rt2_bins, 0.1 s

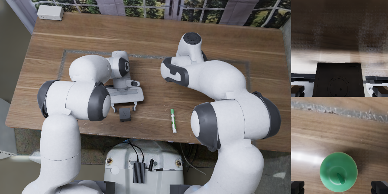R 600 -166 112, 0 0 -100, 14 -99 0, 78. L 412 107 36, -89 -13 -45, 14 -99 -1, 78. Camera 61 -1 1163, 35 1 -94, 4 -100 1

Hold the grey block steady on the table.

0 128 128 128 128 128 128 1 128 128 128 128 128 128 0
